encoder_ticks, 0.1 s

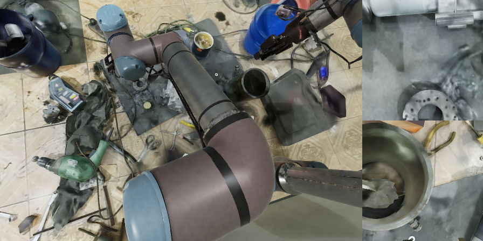R joints 76 -88 96 -92 -68 -15, 517 -91 281, 0 38 -92, -1 92 38, 41. L joints 97 -63 88 -113 -93 -54, 620 406 116, -1 -5 -100, -89 47 -1, 40. Camera 246 367 781, 17 -16 -97, -25 -96 11
2915,1042,3143,1000,1273,1882,41,3154,1327,3046,767,989,1431,40

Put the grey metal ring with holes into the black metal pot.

2915,1042,3143,1000,1273,1882,40,3167,1347,3032,747,1023,1467,81
